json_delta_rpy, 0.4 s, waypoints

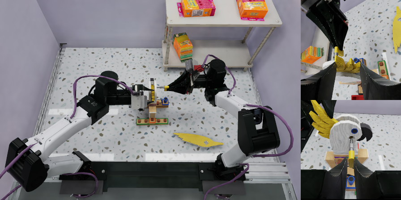R 308 -69 229, -4 100 -1, 100 4 2, 10. L 241 9 265, 16 -96 -23, -83 -1 -56, 43. Camera -170 15 961, 49 0 -87, 0 -100 1

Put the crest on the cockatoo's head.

{"right": {"position": {"x": -0.8, "y": 12.3, "z": -0.1}, "rotation": {"roll": 0.0, "pitch": 0.4, "yaw": -0.1}, "grip": 0.00}, "left": {"grip": 0.00}}
